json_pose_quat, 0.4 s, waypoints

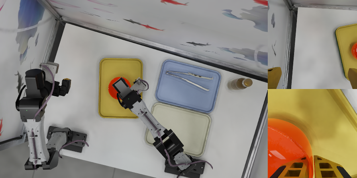R 273 51 59, 5 12 -99, -49 -86 -13, 4. L 275 355 321, 49 0 -87, 0 -100 0, 94. Camera 255 1 1543, 4 2 -100, 22 -98 -1
{"right": {"position": [0.273, 0.051, 0.059], "rotation": [0.066, -0.964, 0.257, -0.010], "gripper": 0.004}, "left": {"position": [0.275, 0.355, 0.321], "rotation": [0.002, 0.967, -0.001, 0.254], "gripper": 0.094}}

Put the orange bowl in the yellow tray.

{"right": {"position": [0.276, 0.050, 0.059], "rotation": [0.062, -0.964, 0.257, -0.019], "gripper": 0.034}}
